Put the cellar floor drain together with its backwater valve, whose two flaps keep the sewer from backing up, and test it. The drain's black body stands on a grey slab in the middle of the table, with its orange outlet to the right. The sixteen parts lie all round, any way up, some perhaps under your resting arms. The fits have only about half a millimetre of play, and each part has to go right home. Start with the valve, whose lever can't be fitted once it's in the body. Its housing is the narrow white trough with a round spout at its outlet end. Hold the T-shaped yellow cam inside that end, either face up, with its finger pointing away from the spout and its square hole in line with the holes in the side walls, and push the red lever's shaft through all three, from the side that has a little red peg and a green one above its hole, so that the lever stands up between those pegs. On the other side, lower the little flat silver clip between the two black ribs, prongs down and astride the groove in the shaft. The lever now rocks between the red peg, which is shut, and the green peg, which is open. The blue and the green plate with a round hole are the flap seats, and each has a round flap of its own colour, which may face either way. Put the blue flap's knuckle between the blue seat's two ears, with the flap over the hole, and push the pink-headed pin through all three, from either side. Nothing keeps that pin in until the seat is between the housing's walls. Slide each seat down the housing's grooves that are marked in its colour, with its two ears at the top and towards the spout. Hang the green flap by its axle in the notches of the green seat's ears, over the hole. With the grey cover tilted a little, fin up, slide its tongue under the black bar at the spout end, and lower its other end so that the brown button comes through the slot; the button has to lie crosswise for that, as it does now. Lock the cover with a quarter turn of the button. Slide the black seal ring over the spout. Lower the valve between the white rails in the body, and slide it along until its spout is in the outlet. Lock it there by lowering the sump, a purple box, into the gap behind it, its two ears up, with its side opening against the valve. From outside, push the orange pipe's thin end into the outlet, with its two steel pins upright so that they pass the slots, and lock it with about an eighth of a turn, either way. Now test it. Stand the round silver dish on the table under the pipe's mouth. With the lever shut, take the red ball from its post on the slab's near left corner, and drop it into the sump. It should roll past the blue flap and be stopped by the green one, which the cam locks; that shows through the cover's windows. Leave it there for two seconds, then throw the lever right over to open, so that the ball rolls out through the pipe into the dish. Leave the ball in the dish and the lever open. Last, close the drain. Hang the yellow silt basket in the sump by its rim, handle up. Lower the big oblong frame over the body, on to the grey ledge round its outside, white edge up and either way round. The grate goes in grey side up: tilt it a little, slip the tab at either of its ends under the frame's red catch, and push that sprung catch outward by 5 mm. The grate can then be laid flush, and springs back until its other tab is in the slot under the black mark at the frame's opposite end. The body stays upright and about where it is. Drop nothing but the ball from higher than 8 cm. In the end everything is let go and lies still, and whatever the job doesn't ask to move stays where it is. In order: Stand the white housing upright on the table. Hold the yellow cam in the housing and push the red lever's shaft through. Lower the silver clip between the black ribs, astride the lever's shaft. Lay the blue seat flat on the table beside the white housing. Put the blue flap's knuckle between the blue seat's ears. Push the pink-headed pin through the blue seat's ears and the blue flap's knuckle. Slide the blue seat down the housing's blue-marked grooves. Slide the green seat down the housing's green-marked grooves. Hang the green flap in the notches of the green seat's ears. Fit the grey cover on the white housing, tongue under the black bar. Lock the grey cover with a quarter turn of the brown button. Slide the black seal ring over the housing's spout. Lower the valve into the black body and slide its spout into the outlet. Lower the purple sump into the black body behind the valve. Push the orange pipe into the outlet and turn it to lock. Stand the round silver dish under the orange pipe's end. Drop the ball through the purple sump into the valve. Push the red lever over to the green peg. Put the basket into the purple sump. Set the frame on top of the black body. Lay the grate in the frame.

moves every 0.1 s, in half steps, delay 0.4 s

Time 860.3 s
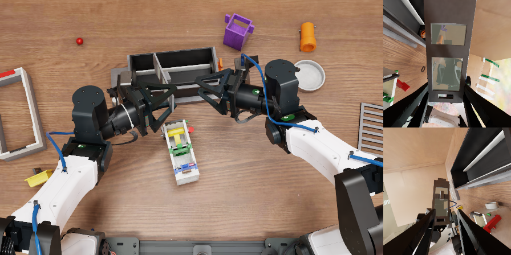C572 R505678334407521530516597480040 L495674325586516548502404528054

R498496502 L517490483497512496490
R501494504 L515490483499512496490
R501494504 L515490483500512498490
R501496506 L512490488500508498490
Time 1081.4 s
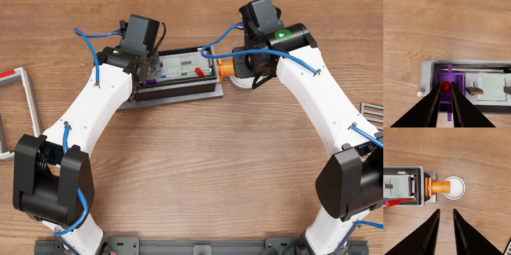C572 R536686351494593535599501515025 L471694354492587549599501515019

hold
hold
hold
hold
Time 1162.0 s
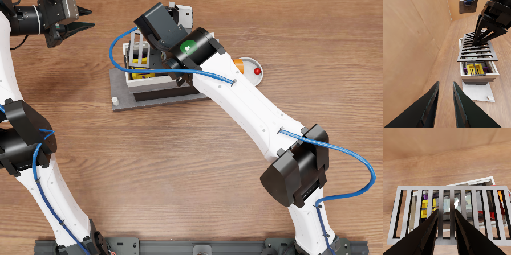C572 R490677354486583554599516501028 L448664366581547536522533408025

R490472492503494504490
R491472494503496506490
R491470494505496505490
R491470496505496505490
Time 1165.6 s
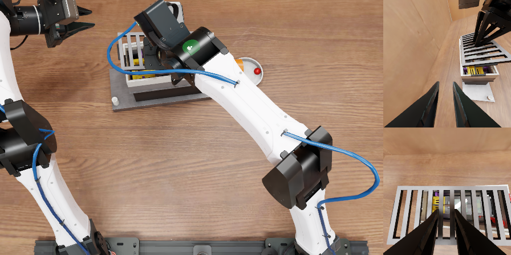C572 R485673353475581553597519516028 L448664366581547536522533408025

R500532502493500497490
R502520502
R504506501
R503498504
R503496504
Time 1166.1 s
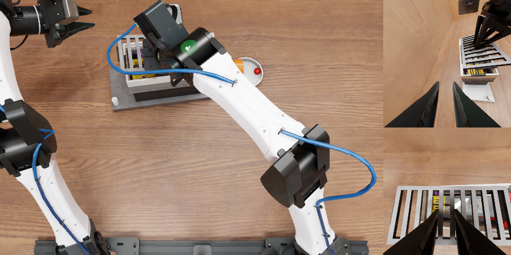C572 R484676353475583550597519516028 L448664366581547536522533408025

R503496504
R503496504
R503496504
hold
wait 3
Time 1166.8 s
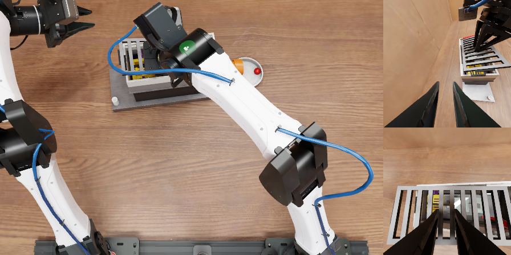C572 R485678353476584549597519516028 L448664366581547536522533408025

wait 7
R498500502
R501502506
R501504508
R502506510502502500490
R501508506
R498508502
R500510500
R500510500
R502510500
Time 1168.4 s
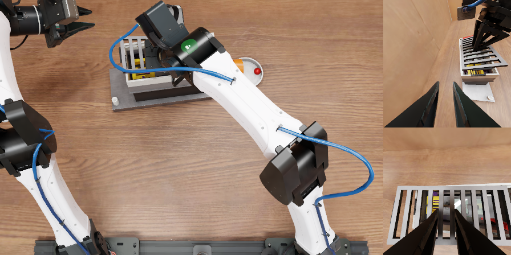C572 R485678354476583550597519515028 L448664366581547536522533408025

R502510500
R502508500
R502508500
R500508498
R500508498
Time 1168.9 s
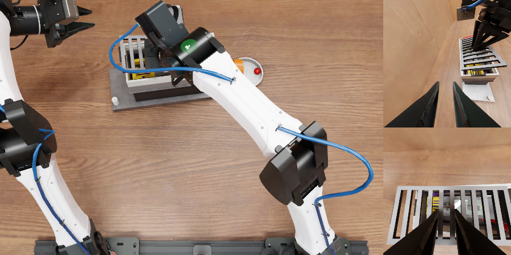C572 R485678354476583550597519515028 L448664366581547536522533408025

R500506498
hold
hold
hold
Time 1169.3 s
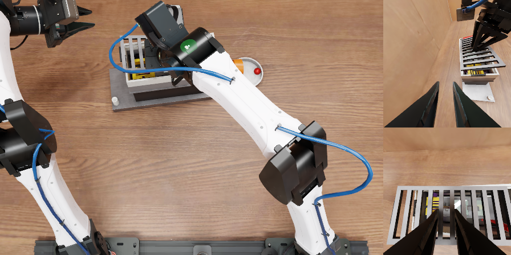C572 R485679355476583550597519515028 L448664366581547536522533408025

R500502498
R500504498
R499504496
R499506494
R498504490500498500490
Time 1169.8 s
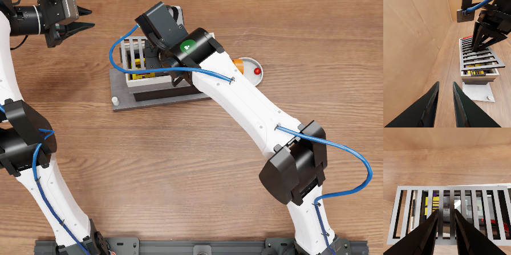C572 R485679355477583550597519515028 L448664366581547536522533408025

R497504486
R499502486500498500490
R500500488500498502490
R499496492501498504490
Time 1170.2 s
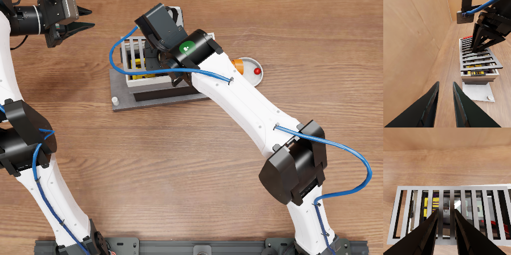C572 R485680355478583551597517514028 L448664366581547536522533408025

R497492496501498504490
R497492494
R497492494
R497492494499496504490
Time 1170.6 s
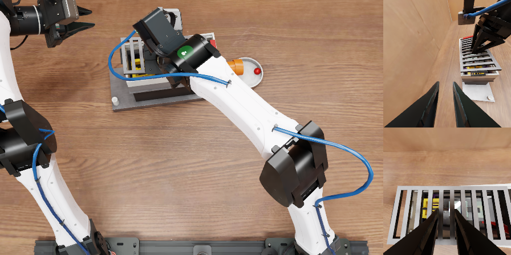C572 R485681355479582554598516514028 L448664366581547536522533408025

R497492494499496504490
R497492492499496504490
R497492494
R497492494
R497492494
R497492496
R497490496
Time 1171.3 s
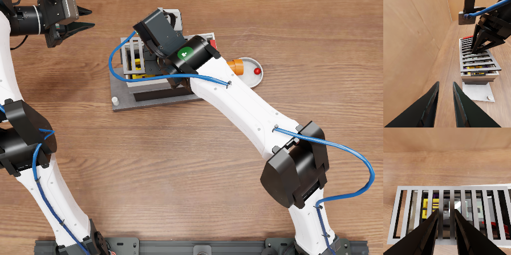C572 R485681355479581554598516514028 L448664366581547536522533408025

R497492496
R497492496
R498494498
R500494500
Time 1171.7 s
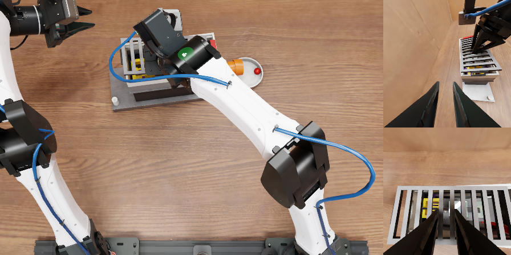C572 R485681355478581554598516515028 L448664366581547536522533408025

R500496500
R500494500
R500496500
R502496500
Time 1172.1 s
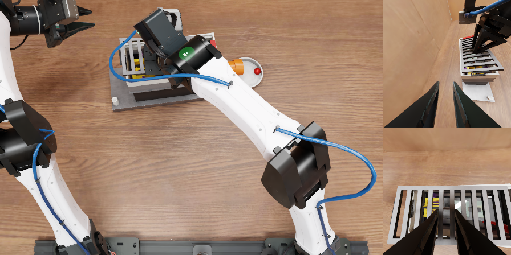C572 R485681355477581553597517516028 L448664366581547536522533408025

R500496500
R500496500
R502496502
R502496502
R502496502
R502496502
R502496502
R509496502502504500490
R513494506
R513494506
R515496505
R519500505504504497490
R523502504503504495490
R525504504503502493490
R525508504502502491490
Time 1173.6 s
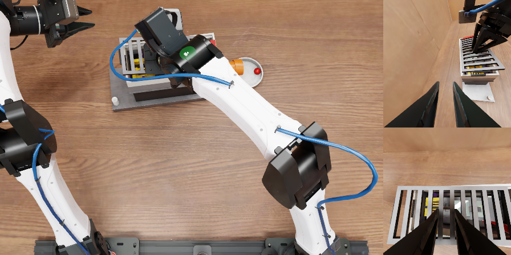C572 R485680354476581553597519516028 L448664366581547536522533408025

R527510503502504491490
R523508504501504492490
R521508504501504492490
R521508504501504492490
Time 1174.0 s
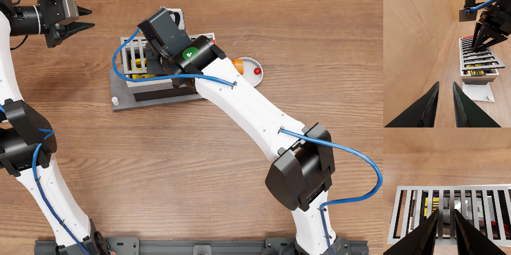C572 R486680354475581554597519516028 L448664366581547536522533408025

R519508505501504494490
R519508505501504494490
R521508504501504492490
R519508505501506494490
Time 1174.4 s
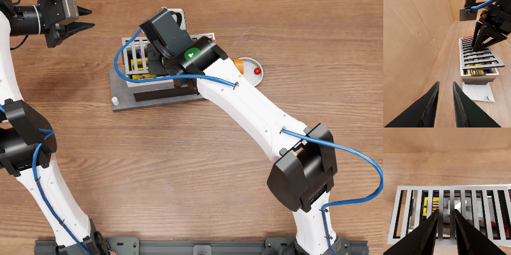C572 R486680354475580554597518517028 L448664366581547536522533408025

R517506505501506494490
R515506505501506496490
R513504506501504496490
R513504504
R511504502
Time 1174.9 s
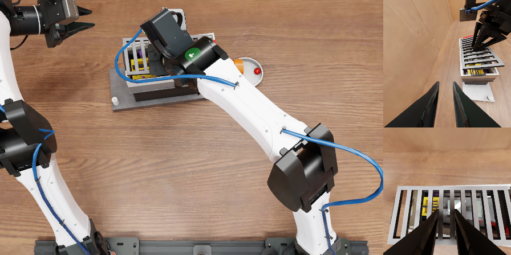C572 R487680354476581554597518517028 L448664366581547536522533408025

R509502502
R504500501
R504500501
R500502500502502498490
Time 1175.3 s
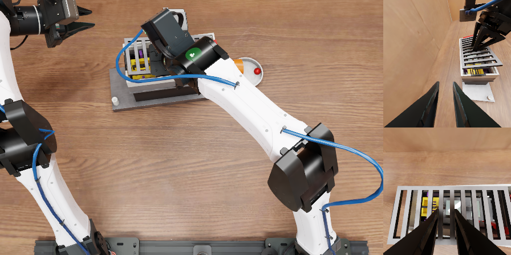C572 R488681355477581554597516516028 L448664366581547536522533408025

R497506496499502496490
R498508498501502492490
R496508501502502491490
R494510501502502489490
R494514501504502487490
R494516503503502485490
R497518505503502483490
R495516507503502485490
R493514505504502487490
R495514505502502489490
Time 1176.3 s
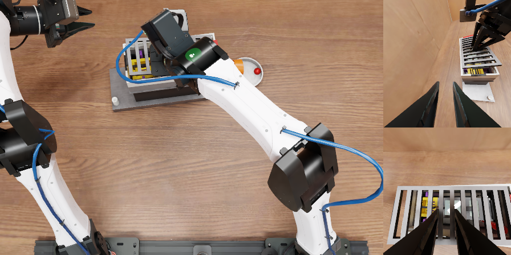C572 R488681355479581555598515516028 L448664366581547536522533408025

R495512505502502491490
R495512505502502491490
R495512505502502491490
R495512505502502491490
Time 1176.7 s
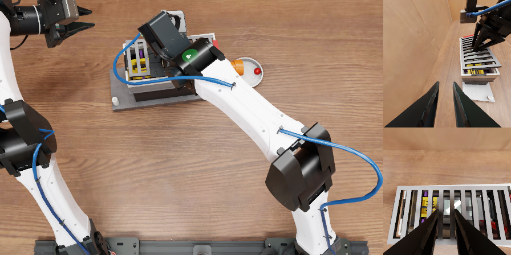C572 R488682354481581555598512516028 L448664366581547536522533408025

R495512505502502491490
R495514507502502491490
R494516509502502489490
R494516511502502489490
R492516514502502491490
R492514512502502491490
R494514511502502491490
R494514511503502493490
R494514511503502493490
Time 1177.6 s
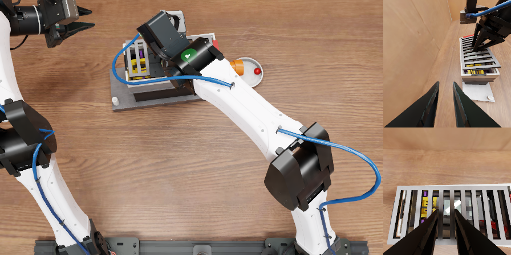C572 R488682354482582555598511515028 L448664366581547536522533408025

R494514511503500493490
R494514511503502493490
R494512511503500493490
R494508509
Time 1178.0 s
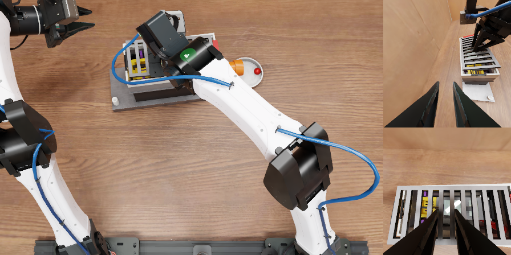C572 R488682354482582555598511515028 L448664366581547536522533408025

R495506507
R497502505
R496502503
R496502503
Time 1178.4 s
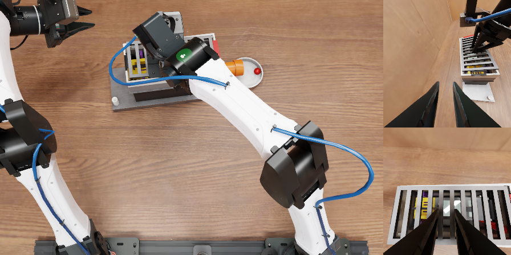C572 R488683355486582555599507514028 L448664366581547536522533408025

R496502503
R496502503
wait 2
R500502502
R502504502500498498490
R500506500501498496490
R498508498501498494490
R498510498501498492490
R498512500502498489490
R498512500502498491490
R498510498501498492490
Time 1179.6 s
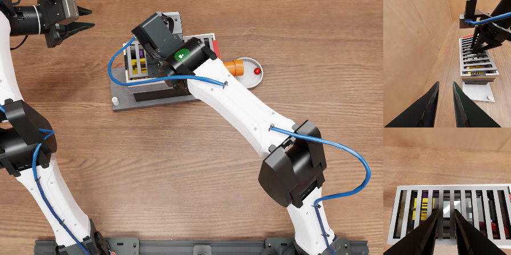C572 R488684355487582556599506514028 L448664366581547536522533408025

R500508498501498494490
R500506500
R500506498
R500506498
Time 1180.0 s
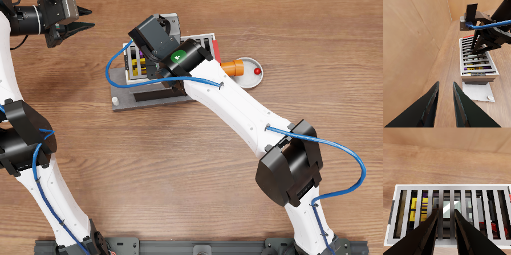C572 R488685355490582556599502514028 L448664366581547536522533408025

R500504498
R500504498
R500504498
R500504498
R500506498
R499506496
R497508496
R495508495
R493508495
R491508494500500498490
R491508494
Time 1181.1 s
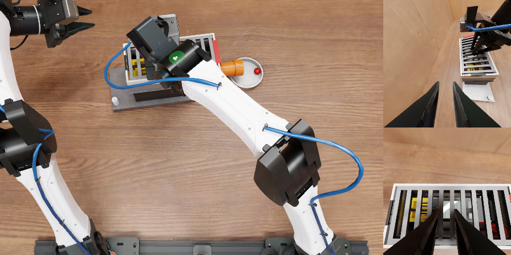C572 R488685355492582557599500515028 L448664366581547536522533408025

R491508496
R493508495
R493508495
R495508497
R496506499
R496508499
R496506499
R496506499
R495504497500500500514
R495502497500500500508
R497500496498500500506
R499492492
R496488491495500507500
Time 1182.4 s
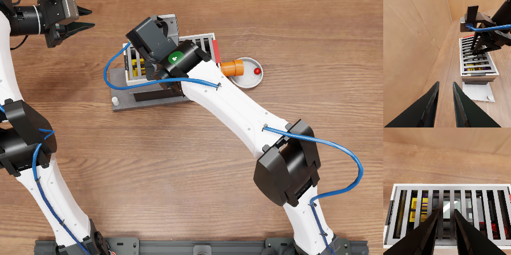C572 R488685355492582557599499514028 L448664366581547536522533408025

R496488489496500509500
R496488489496500509500
R496488489496500509500
R496490489496500509500
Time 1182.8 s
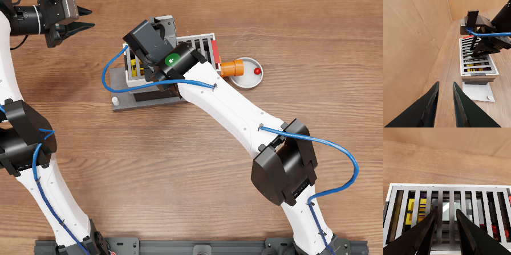C572 R487687356495581559599496515036 L448664366581547536522533408025

R496490491496500509500
R496490489495500507500
R496490489495500507500
R496488491497500507500
R497488492499498506500
R497488496
R500488498
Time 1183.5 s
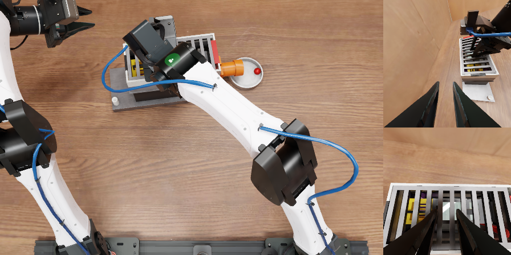C572 R487687356494581558599497515035 L448664366581547536522533408025

R500490500
R502492502
R502494502
R501496504
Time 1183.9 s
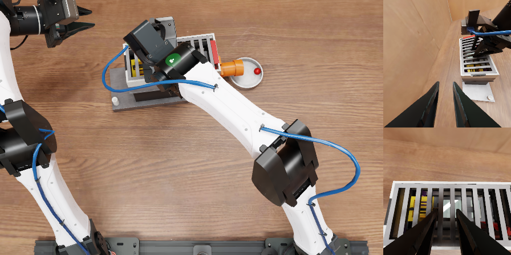C572 R487687354492582557599499515035 L448664366581547536522533408025

R499498504
hold
hold
R500492500
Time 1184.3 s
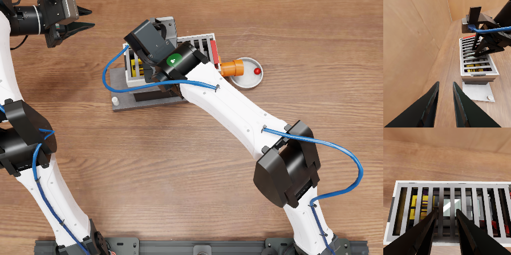C572 R487686354491582556599500515035 L448664366581547536522533408025

R500484498
R499476494502500502500
R499466494
R497446492505500505500
R492434489507500507500
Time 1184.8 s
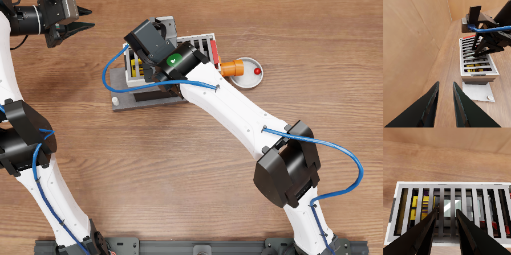C572 R487686354491582557599500515035 L448664366581547536522533408025

R496424480505500505500
R502422467502502502500
R497438474
R492456489505502505500
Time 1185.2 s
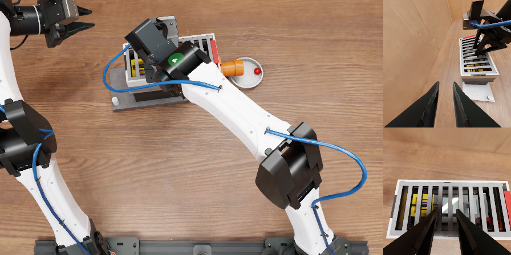C572 R488684353492582556599499515035 L448664366581547536522533408025

R491476498
R494486499
R492486501
R492486501
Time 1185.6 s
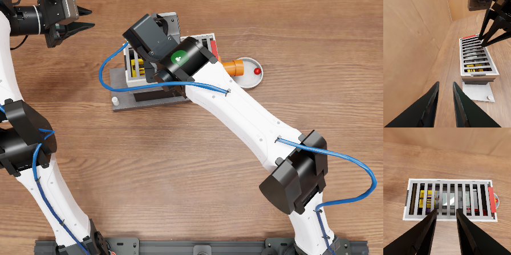C572 R489676349492583556599499516035 L448664366581547536522533408025

R494492501
R496500499
R496506499
R498506500
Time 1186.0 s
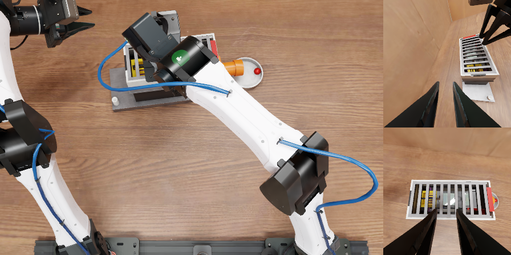C572 R489673349491582557599500515035 L448664366581547536522533408025

R498506502
R500508502
R500508502
R500510502
